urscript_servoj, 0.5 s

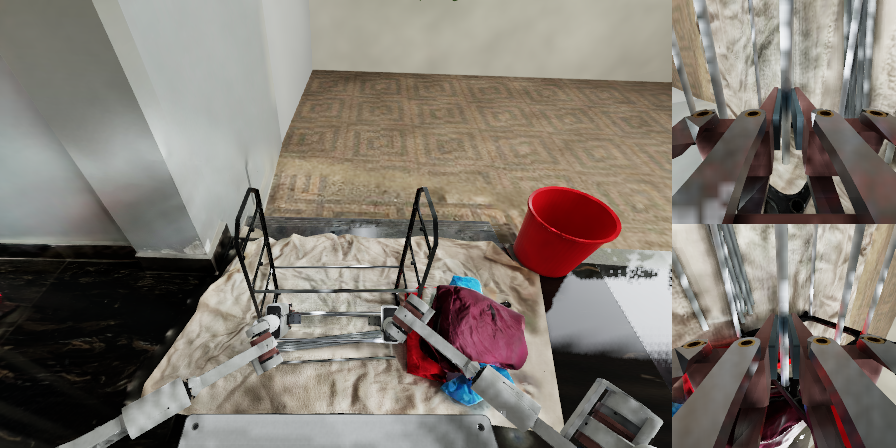R joints 125 -84 -141 -71 2 71 -38, 594 -145 174, 56 -9 -82, 83 -2 56, 8. L joints -96 -87 144 -79 22 56 29, 615 146 150, 57 -9 -82, -82 2 -58, 8. Torso joints 106. Base. Camera 113 1 1051, 71 0 -71, 0 -100 0
servoj([2.1891, -1.4650, -2.4683, -1.2417, 0.0289, 1.2397, -0.6674]) # right
rq_move(229) # right
servoj([-1.6743, -1.5098, 2.5098, -1.3795, 0.3809, 0.9815, 0.5042]) # left
rq_move(229) # left
set_torso([0.106])
set_base([0.000, 0.000, 0.0000])

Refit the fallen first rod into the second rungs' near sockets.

servoj([2.1891, -1.4662, -2.4683, -1.2404, 0.0257, 1.2429, -0.6640]) # right
rq_move(184) # right
rq_move(239) # left
set_base([0.000, 0.000, -0.0002])
